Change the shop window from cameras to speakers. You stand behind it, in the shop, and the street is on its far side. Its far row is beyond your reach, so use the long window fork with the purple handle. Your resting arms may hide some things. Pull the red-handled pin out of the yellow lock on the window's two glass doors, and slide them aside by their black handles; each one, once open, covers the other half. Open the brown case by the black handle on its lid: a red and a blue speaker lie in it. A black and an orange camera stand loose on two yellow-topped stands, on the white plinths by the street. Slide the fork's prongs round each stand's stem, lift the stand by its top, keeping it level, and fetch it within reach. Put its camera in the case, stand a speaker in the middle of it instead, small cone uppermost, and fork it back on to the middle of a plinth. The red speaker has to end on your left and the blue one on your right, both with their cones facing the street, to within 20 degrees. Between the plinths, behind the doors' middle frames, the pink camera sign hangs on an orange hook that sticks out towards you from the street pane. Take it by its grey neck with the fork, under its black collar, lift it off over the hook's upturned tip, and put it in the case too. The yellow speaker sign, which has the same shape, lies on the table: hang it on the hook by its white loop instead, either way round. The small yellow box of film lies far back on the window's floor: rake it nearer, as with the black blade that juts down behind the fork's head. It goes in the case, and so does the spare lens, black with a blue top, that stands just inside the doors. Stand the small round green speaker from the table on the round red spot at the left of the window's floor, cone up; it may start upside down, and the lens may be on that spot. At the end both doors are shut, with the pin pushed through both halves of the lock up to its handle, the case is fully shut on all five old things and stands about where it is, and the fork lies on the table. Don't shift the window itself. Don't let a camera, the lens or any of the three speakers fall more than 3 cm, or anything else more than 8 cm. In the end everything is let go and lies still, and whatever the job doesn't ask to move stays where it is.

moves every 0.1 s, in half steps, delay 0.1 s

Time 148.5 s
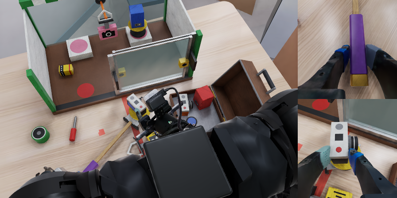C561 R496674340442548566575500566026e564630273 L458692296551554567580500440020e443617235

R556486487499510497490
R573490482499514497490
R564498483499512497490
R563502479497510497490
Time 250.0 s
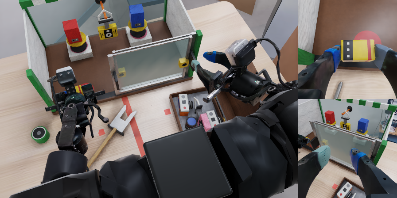C561 R530627349431521569571500570031e600575304 L446680358475564573594499533042e462632268

L548498481500524500490
L548500481500522500490
L562500478499530502490
L554504482497526501490
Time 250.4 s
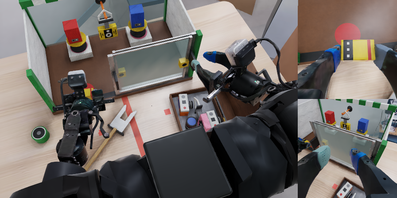C561 R530627349431521569571500570031e600575304 L457679354489563577599499515042e460632262

L554504482498526499490
L563502479500532500490
L555504480500526500490
L554502482500526500490
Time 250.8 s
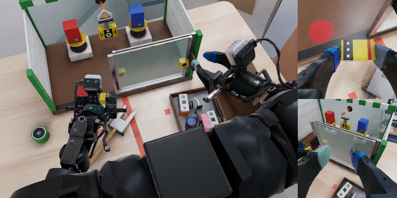C561 R530627349431521569571500570031e600575304 L468679351504563577600499495042e459632259

L565498481499530502490
L555500484500524500490
L556500482498526499490
L565500481497532501490
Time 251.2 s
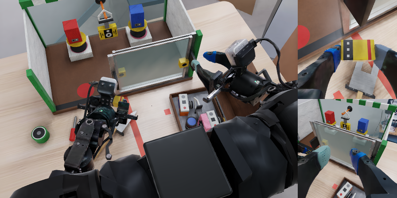C561 R530627349431521569571500570031e600575304 L479679349518563575597499477042e459632258

L554498486500526500490
L554496488500526500490
L564492488502532501490
L552492492502524501490
